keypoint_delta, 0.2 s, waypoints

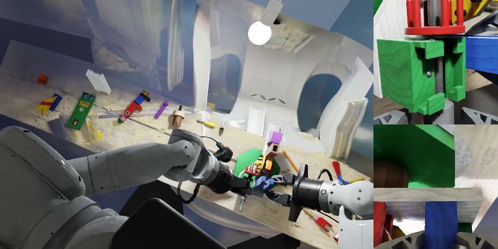R 222 875 129, -67 70 24, -33 0 -94, 22. L 151 871 111, 65 73 -23, 68 -69 -27, 34. Camera 972, 0 94 33, 100 0 0

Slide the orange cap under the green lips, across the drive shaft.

R500500501493500477507500519 L479477509503497498497504501
